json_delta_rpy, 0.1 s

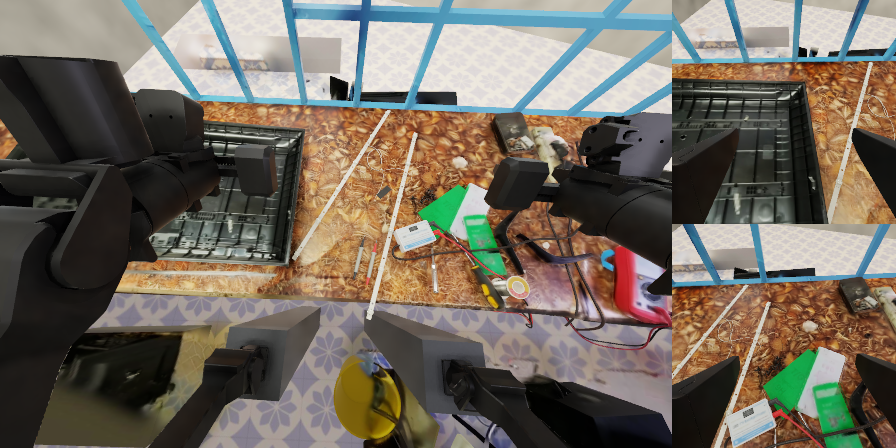R 352 -235 278, 76 0 -65, -1 -100 -2, 86. L 354 230 281, 78 0 -63, -1 -100 -1, 86. Camera 156 47 561, 32 2 -95, 6 -100 -1

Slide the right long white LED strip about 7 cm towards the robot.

{"right": {"position": {"x": 6.5, "y": 6.2, "z": -6.6}, "rotation": {"roll": 0.4, "pitch": 2.6, "yaw": -0.4}, "grip": 0.89}}
